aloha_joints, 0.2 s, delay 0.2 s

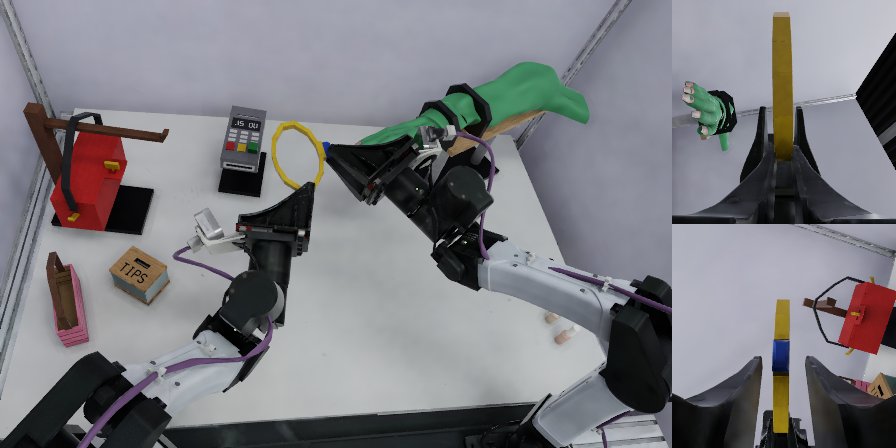R joints 36 94 63 38 -5 76, 387 39 324, 74 66 14, 27 -10 -96, 33. L joints -42 75 27 67 -35 -85, 329 96 305, 95 -11 28, -27 11 96, 12. Camera -118 200 859, 56 -21 -80, -11 -98 18
[-0.737, 1.311, 0.479, 1.168, -0.603, -1.478, 0.13, 0.623, 1.643, 1.094, 0.669, -0.090, 1.326, 0.37]

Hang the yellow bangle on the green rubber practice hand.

[-0.737, 1.311, 0.479, 1.168, -0.603, -1.478, 0.00, 0.627, 1.669, 1.151, 0.625, -0.092, 1.327, 0.37]
